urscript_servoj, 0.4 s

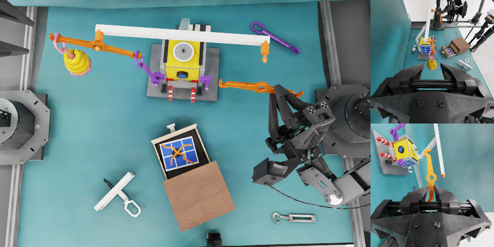R joints 41 -6 42 -72 99 55, 9 -185 248, 91 39 -14, 23 -19 95, 16. L joints 90 -46 43 120 -95 -92, 114 290 308, -6 -86 -51, -100 6 2, 49. Camera -150 0 778, 20 -1 -98, -2 -100 0
servoj([0.7146, -0.1015, 0.7399, -1.2602, 1.7332, 0.9603]) # right
rq_move(190) # right
servoj([1.5690, -0.7973, 0.7437, 2.0969, -1.6639, -1.6028]) # left
rq_move(55) # left

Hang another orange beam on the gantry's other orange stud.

servoj([0.6674, -0.1451, 0.7875, -1.4295, 1.7893, 0.7224]) # right
rq_move(255) # right
rq_move(53) # left
